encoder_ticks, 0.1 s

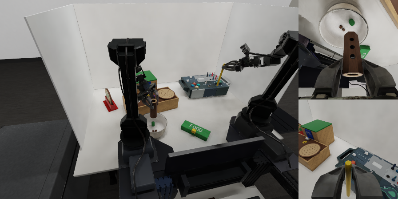R joints -40 -13 45 -105 -69 62, 344 -326 287, 70 59 -40, 65 -76 0, 11. L joints -12 -5 42 -27 72 -45, 196 165 179, -34 -37 -86, 72 -69 1, 39. Camera -402 323 664, 79 -17 -59, -21 -98 0
1591,1901,2565,851,1267,2751,11,1916,1988,2526,1741,2868,1534,39

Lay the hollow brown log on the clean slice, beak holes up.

1591,1901,2565,851,1267,2751,0,1911,1985,2520,1744,2866,1527,0
